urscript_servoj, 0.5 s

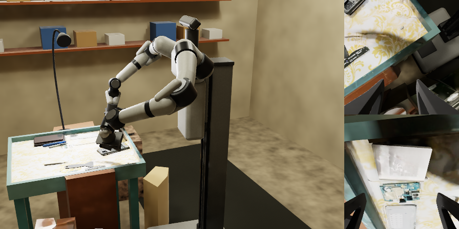R joints -27 78 -49 -99 -96 -43 -11, 386 -391 47, 17 1 -99, -2 100 0, 85. L joints -43 59 -59 -104 5 -8 -68, 404 116 140, -27 -49 -83, -87 49 0, 40. Torso joints 652. Base. Camera 511 1543 812, -23 -91 -34, -97 25 0
servoj([-0.4633, 1.3597, -0.8573, -1.7329, -1.6676, -0.7514, -0.1981]) # right
rq_move(14) # right
servoj([-0.7431, 1.0366, -1.0361, -1.8110, 0.0813, -0.1426, -1.1848]) # left
rq_move(142) # left
set_torso([0.652])
set_base([0.000, 0.000, 0.0000])

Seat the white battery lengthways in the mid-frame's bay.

servoj([-0.4412, 1.3939, -0.8827, -1.7647, -1.6563, -0.6926, -0.1982]) # right
rq_move(28) # right
rq_move(141) # left
set_base([0.000, 0.000, -0.0003])
